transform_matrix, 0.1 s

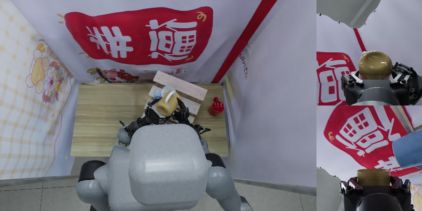R 339 -102 392, 72 44 54, 21 60 -77, 84. L 311 -79 398, 38 -74 56, -69 -63 -37, 88. Camera 23 -17 1331, 29 -2 -96, -6 -100 0
right matrix: 0.659 0.211 0.722 0.339 -0.671 0.598 0.438 -0.102 -0.339 -0.773 0.536 0.392; gripper: 0.084
left matrix: -0.621 -0.687 0.378 0.311 0.243 -0.627 -0.741 -0.079 0.746 -0.368 0.556 0.398; gripper: 0.088

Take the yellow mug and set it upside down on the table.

right matrix: 0.655 0.212 0.725 0.335 -0.672 0.603 0.431 -0.097 -0.346 -0.769 0.537 0.387; gripper: 0.069
left gripper: 0.069
